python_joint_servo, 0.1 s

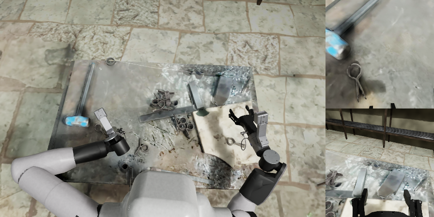R joints -5 11 35 -126 -2 47 51, 459 -323 234, 92 26 -29, 27 -96 1, 70. L joints -72 63 100 -126 -130 -19 78, 377 266 61, 45 24 -86, 57 -82 6, 35. Camera 46 22 1132, 41 0 -91, 5 -100 2
right.servo_j([-0.092, 0.188, 0.604, -2.204, -0.029, 0.827, 0.890])
right.gripper.move(0.070)
left.servo_j([-1.254, 1.095, 1.740, -2.204, -2.262, -0.338, 1.368])
left.gripper.move(0.035)

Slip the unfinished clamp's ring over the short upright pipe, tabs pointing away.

left.servo_j([-1.531, 1.110, 2.053, -2.192, -2.330, -0.498, 1.388])
left.gripper.move(0.034)
